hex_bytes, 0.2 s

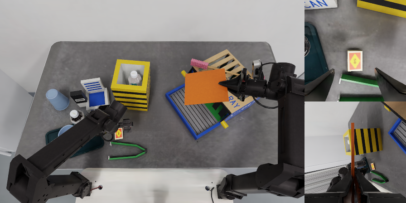R 250 573 343, -84 38 40, 33 93 -17, 4. L -165 807 245, -1 98 19, 99 -1 11, 71. Camera 893, 0 90 43, 100 0 0

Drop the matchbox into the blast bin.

800800800800800800FFF80081281F7F97D580436D
